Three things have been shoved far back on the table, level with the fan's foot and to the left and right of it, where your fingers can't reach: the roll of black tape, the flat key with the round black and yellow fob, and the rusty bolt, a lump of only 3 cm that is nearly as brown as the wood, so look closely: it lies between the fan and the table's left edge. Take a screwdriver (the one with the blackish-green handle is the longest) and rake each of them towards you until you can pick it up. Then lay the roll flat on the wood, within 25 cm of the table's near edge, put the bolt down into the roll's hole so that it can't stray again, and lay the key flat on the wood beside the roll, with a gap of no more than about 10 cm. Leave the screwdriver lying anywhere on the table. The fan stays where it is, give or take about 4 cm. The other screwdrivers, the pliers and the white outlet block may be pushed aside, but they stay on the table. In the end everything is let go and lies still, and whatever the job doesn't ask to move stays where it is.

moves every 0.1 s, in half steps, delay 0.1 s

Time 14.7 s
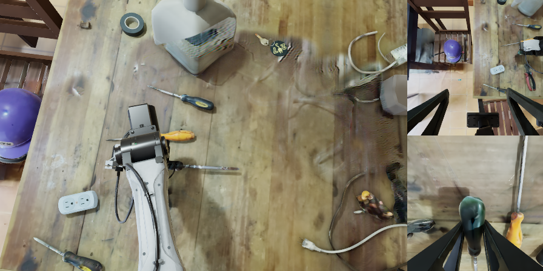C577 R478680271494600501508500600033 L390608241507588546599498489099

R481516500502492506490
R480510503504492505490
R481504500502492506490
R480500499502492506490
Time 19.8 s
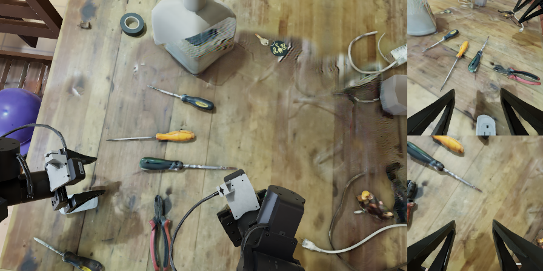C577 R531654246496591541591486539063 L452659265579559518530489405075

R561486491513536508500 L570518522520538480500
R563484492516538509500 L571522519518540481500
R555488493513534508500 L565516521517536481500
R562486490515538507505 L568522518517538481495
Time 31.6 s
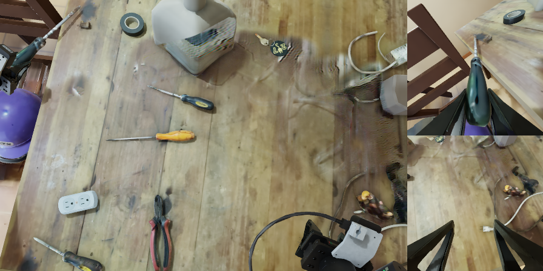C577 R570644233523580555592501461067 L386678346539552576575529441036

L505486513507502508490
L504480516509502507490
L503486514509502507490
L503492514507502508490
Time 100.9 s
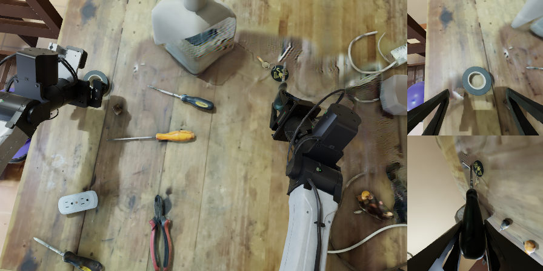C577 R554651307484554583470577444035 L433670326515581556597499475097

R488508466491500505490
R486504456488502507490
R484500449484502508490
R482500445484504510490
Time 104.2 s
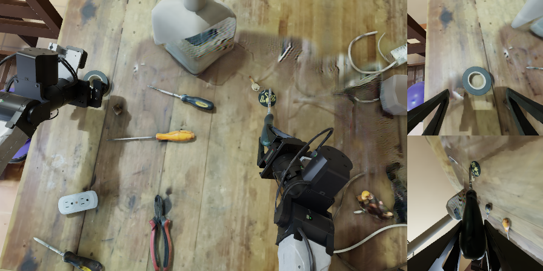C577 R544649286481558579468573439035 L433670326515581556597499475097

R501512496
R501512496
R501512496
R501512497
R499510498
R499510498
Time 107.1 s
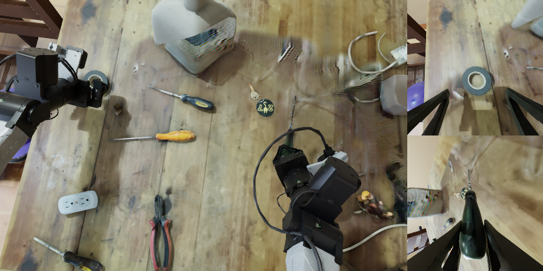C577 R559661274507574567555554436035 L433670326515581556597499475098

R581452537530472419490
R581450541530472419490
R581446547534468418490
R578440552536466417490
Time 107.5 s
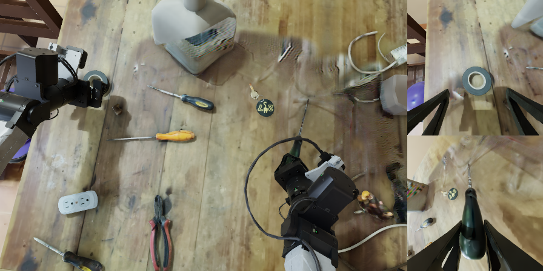C577 R564668271515574566570539440035 L433670326515581556597499475098

R578432557540466415490
R577422561541464413490
R576414564543462412490
R573418567543464414490
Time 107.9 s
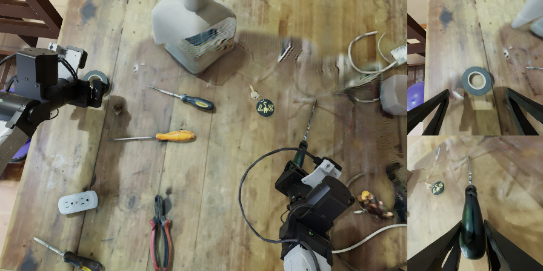C577 R570677268522571567585520451035 L433670326515581556597499475098

R569424568545466418490
R558434573547470430490
R550436573547474441490
R544432574547478449490
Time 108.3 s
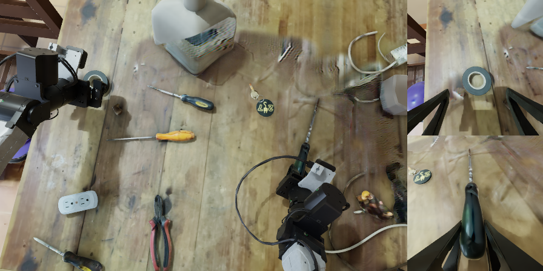C577 R574683268526567570591508459035 L433670326515581556597499475098

R538430569543482455490
R531440561539484460490
R525448553533484467490
R521456548530486470490
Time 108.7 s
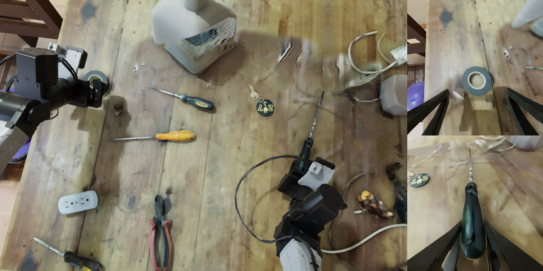C577 R577683271530560575592504461035 L433670326515581556597499475098

R518462544528486473490
R517468541525486474490
R514474538523486475490
R512480534520486478490
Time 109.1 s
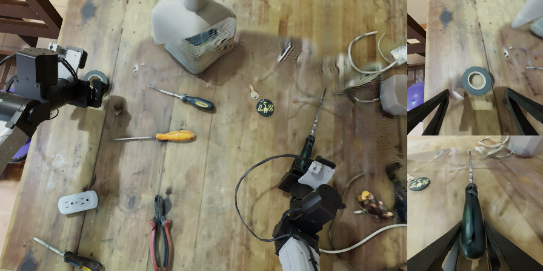C577 R578683273531556577592503461035 L433670326515581556597499475098

R510486533518486479490
R509484531516486479490
R508482529516486479490
R508484527514486480530
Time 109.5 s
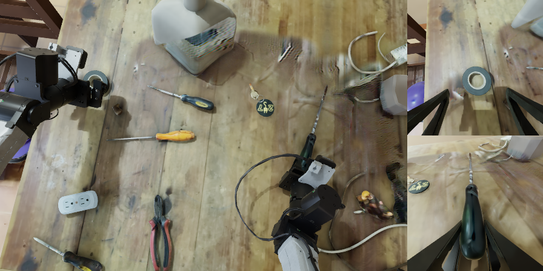C577 R578683274532553579592502461036 L433670326515581556597499475098

R507484525513486483530
R505482526513486483526
R506480523513488483500
R508480523513488483500
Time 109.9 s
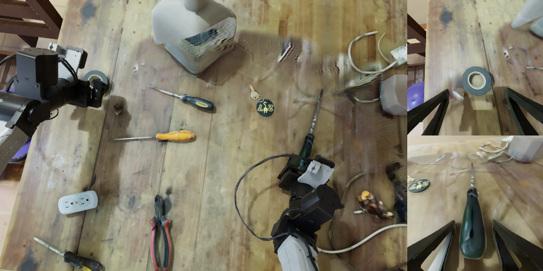C577 R578683274532552579593501462063 L433670326515581556597499475098

R508480523514488484500
R508480523514490484500
R508480523514490484500
R508480523514490484500
R508480523514490484500
R508480523514490484500
R508480523514490484500
R508480523514490484500
R508480523514490484500
R508480523514490484500
R508456523514490484500 L503522509
R508438523514490484500 L506540517
R508424523514490484500 L509554524
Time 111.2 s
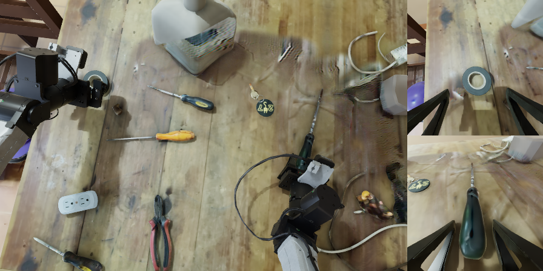C577 R578684274532553579593501462063 L433671326515581557597499475098

R509422524514488484500 L506554521
R510410528517488483500 L505552515
R512400534522488479500 L504538511
R516394539524488479500 L505526513
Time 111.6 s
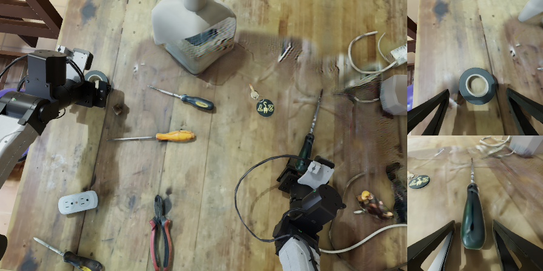C577 R577683271530559575593502462063 L433678328515582555597499475098

R517390541526488478500 L504524516
R518384544529488475500 L503526514
R521380548531488474500 L503528514
R523374553535488473500 L503530509
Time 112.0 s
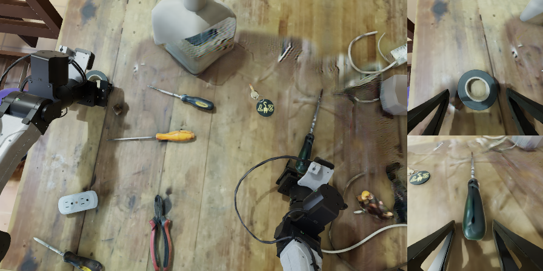C577 R576683270528563573592503462063 L434680329515581556597499475098

R524366555537488472500 L504530511
R527368558537488472500 L503524509
R528368560538488469500 L503520508
R529368562540488469500 L502516506
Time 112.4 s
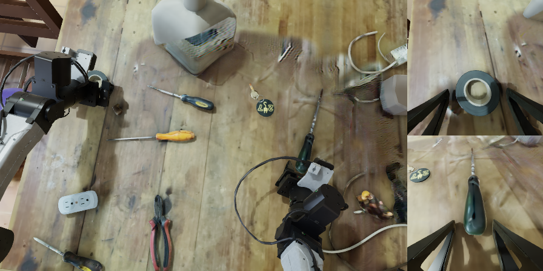C577 R575683269527565571592503462063 L434682330515581556597499475098

R529368564542488468500 L502514506
R531368563542488468500 L499516504
R531368563542488468500 L499516504
R531368561542488468500 L501514504
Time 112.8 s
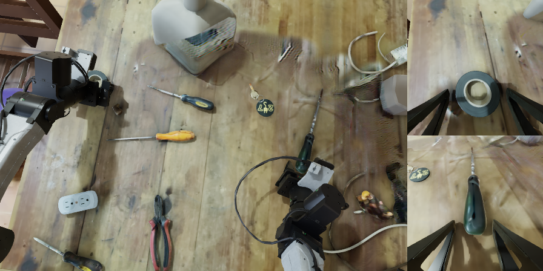C577 R575682269527565571592503462063 L434682330515581557597499475098

R529376557540490469500 L501512502
R523400547535492473500 L501504502
R517430536529494479500
R511454526522496486500 L501494502
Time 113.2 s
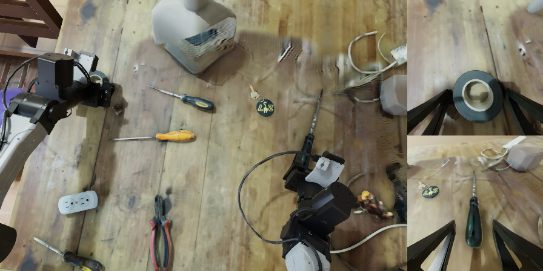C577 R578672274529555578594499466063 L434684330515581556597499475098

R511464519519498489500 L501496502
R510472516516500490500
R510480511510500492500
R506490506507500495500
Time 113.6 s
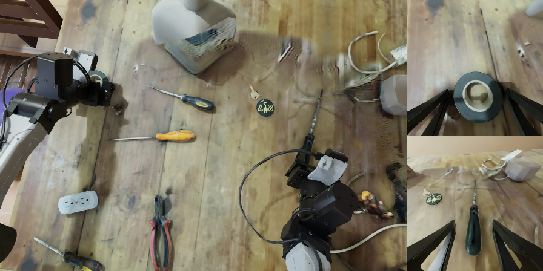C577 R579668276530549582594497467063 L434683331515581557597499475098

R503498503
hold
R500508500
R499510498
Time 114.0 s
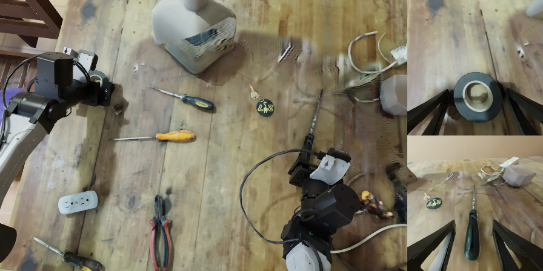C577 R579666277531546583594496467063 L434683331515581557597499475098

R499512498
R499512498
R499512498
R497510499
R499510498
R499510498
R499510498
R499508498
R499504498
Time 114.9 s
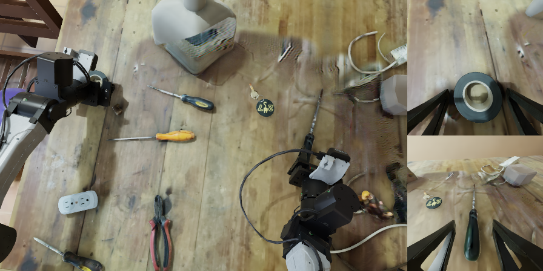C577 R579667277531547583594497467063 L434683331515581557597499475098

hold
hold
hold
hold
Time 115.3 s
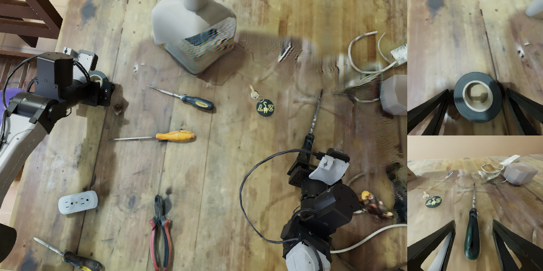C577 R579667276531547583594497467063 L434683331515581557597499475098

L500500500500500500460
L500500500501502502460
L500500500500502500476
L500500500501500502485
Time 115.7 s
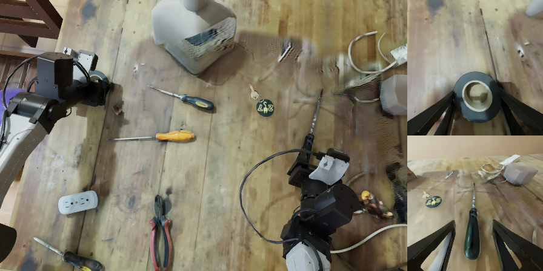C577 R579667276531547583594497467063 L434683331515581556597499475070

L500500500501500502485
L500500500501500502485
L508462487501502502490
L521424471500504500490
L535414451500512500490
L552402432500520500490
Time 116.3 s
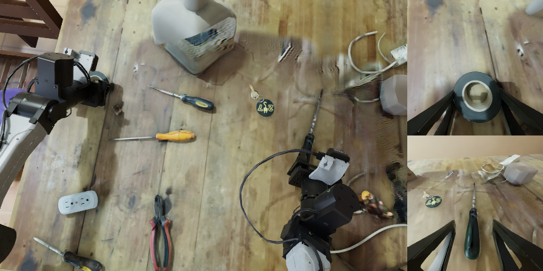C577 R579667276531547583594497467063 L435683327515583554597499474070

L552400445506520498490
L559410451511526496490
L559432447511530496490
L559450438509534497490
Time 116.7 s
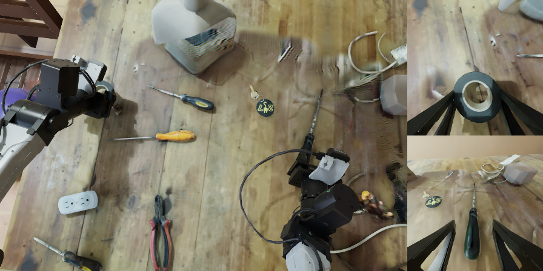C577 R579667276531547583594497467063 L442677317519585550593500464070

L567450439512538493490
L575442443516540492490
L574434446518540491490
L576432445517540489490
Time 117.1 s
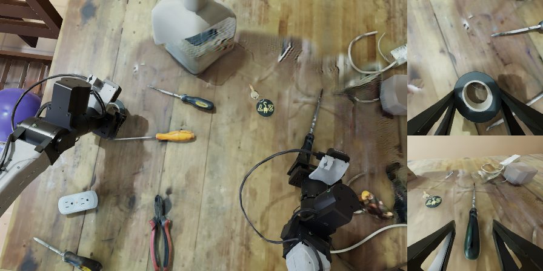C577 R579667276531547583594497467063 L451678305527586544586499449070

L574438441516540490490
L573442442514540491490
L574444439514540491490
L573446437514540491490
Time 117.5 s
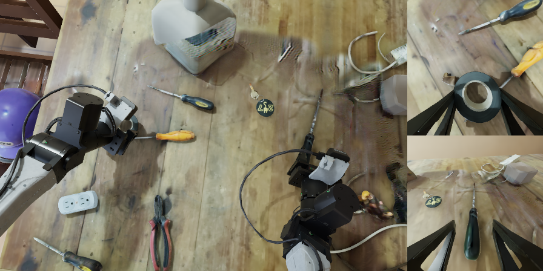C577 R579667276531547583594497467063 L462678294536585538574499432070

L570446434513540489490
L572446434513540489490
L572446434513540489490
L570448434511540490490
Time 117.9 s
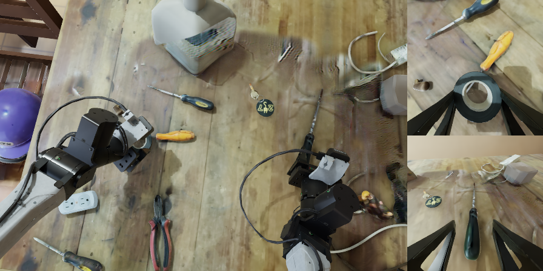C577 R579667276531547583594497467063 L470678284542585532562499422070

L570450430510540488490
L570450428509540488490
L567452427509540488490
L567452427509540488490
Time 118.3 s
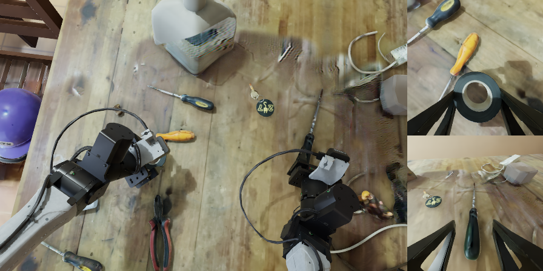C577 R579667276531547583594497467063 L481677272549584523545499411070

L566454423507540489490
L564454424507540489490
L565456421505540490490
L562456418505540490490
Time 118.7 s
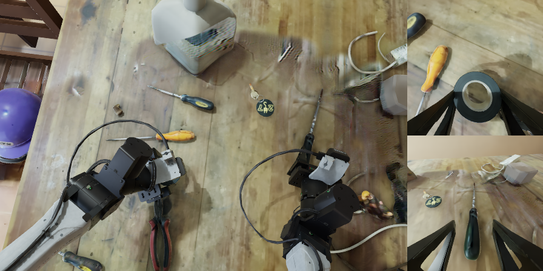C577 R579667276531547583594497467063 L491677262553584515528499404070

L560458419503540490490
L560458419503540490490
L562458418503540490490
L563458422503540490490
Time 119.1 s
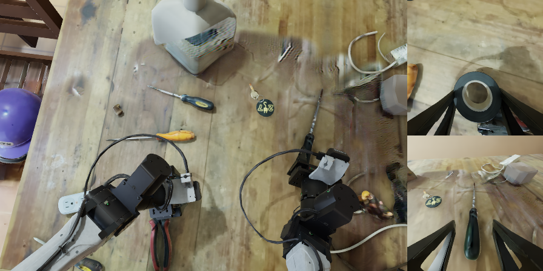C577 R579667276531547583594497467063 L499677250555584505510499401070

L566462423503540490490
L566474423501538491490
L556490426498534494490
L546514432497528497490
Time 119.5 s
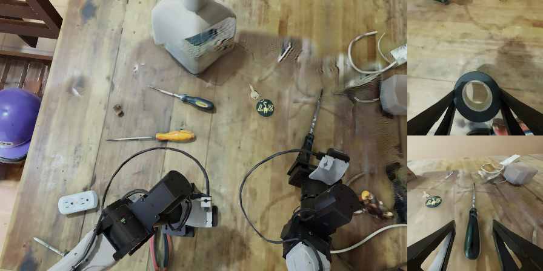C577 R579667276531547583594497467063 L508673241557582499495502400070

L535524443495522498490
L528524454497518497490
L526516465496514495490
L523510475497510492490
